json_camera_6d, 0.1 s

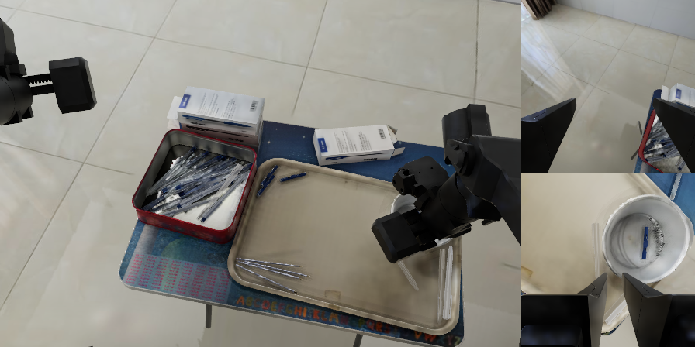R 249 97 708, -4 44 90, 92 -32 20, 16. L -307 -109 603, -18 -25 95, 97 -18 14, 86. Camera 719, 0 -54 -84
{"right": {"position": [0.249, 0.097, 0.708], "rotation": [-0.378, -0.836, 0.397, 0.925, -0.322, 0.202], "gripper": 0.016}, "left": {"position": [-0.307, -0.109, 0.603], "rotation": [-0.132, -0.952, -0.275, 0.974, -0.176, 0.142], "gripper": 0.086}}

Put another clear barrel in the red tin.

{"right": {"position": [0.234, 0.129, 0.715], "rotation": [-0.373, -0.860, 0.348, 0.926, -0.320, 0.202], "gripper": 0.017}, "left": {"position": [-0.306, -0.109, 0.603], "rotation": [-0.132, -0.953, -0.274, 0.974, -0.175, 0.141], "gripper": 0.086}}
